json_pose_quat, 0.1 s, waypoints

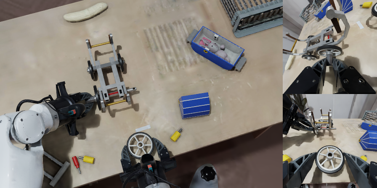R 380 -29 46, 86 2 -51, 2 -100 0, 75. L 555 84 44, 35 -64 -68, -89 0 -46, 15. Camera 175 26 1003, 35 -9 -93, -26 -97 0
{"right": {"position": [0.380, -0.029, 0.046], "rotation": [0.006, -0.868, -0.011, -0.496], "gripper": 0.075}, "left": {"position": [0.555, 0.084, 0.044], "rotation": [0.075, 0.587, -0.705, 0.391], "gripper": 0.015}}

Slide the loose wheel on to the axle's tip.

{"right": {"position": [0.382, -0.030, 0.052], "rotation": [0.007, -0.866, -0.009, -0.499], "gripper": 0.061}, "left": {"position": [0.555, 0.085, 0.043], "rotation": [0.079, 0.589, -0.704, 0.388], "gripper": 0.000}}
